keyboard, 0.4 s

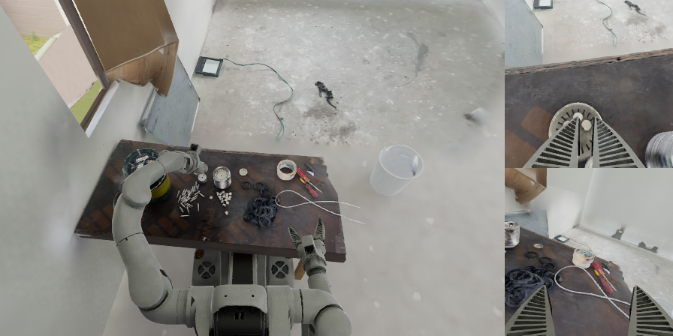R 237 1177 517, -2 36 93, 94 -30 14, 119. L -231 1318 880, 13 86 49, 97 0 -25, 19. Camera 1354, 2 83 55, 100 -2 0

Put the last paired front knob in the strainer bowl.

L> d1 r2 s2 z6
